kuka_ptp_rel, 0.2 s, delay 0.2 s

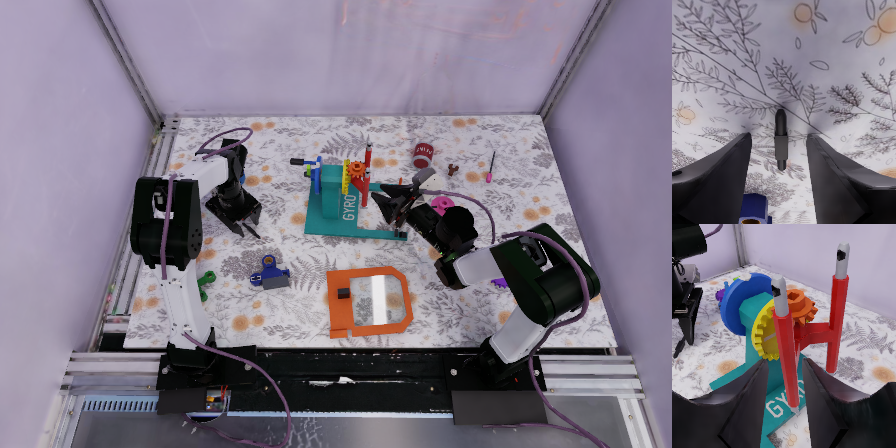R joints 26 95 25 77 -18 3, 351 -68 191, 70 70 15, 70 -71 -1, 28. L joints -10 117 80 -51 -6 -53, 364 265 17, 9 9 -99, 74 -67 0, 40. Camera -194 15 965, 51 2 -86, 1 -100 -1

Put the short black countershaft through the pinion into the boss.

R: GRIP(27.3)
L: PTP_REL {A1 0.03, A2 -0.22, A3 0.30, A4 -0.53, A5 -0.01, A6 -0.12}
L: GRIP(0.0)
